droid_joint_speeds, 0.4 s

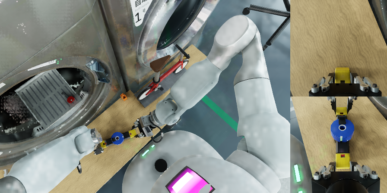R joints 28 49 -104 122 81 -19 18, 314 -5 262, 18 47 -86, 94 -34 1, 37. L joints -52 -70 126 -108 126 -25 -24, 376 163 262, 0 2 -100, 94 -34 -1, 36. Camera 203 13 1180, 23 -20 -95, -66 -75 0

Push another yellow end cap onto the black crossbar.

[0.00, 0.00, 0.00, 0.00, 0.01, 0.00, 0.00, 0.79, 0.01, -0.02, -0.03, -0.02, -0.03, -0.04, 0.01, 0.78]
